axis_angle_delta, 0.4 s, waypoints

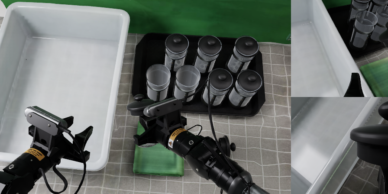R 319 47 206, 54 60 -59, 53 -79 -32, 3. L 257 192 295, 75 -38 -54, -40 -91 9, 46. Camera 14 21 1014, 42 3 -91, 8 -100 0

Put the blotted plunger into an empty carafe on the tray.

right position: -1.0 1.3 0.5; rotation: 0.49 -0.85 0.18 14.2; gripper: 0.0
left position: 1.0 -5.4 0.6; rotation: -0.37 0.25 -0.90 12.7; gripper: 4.6
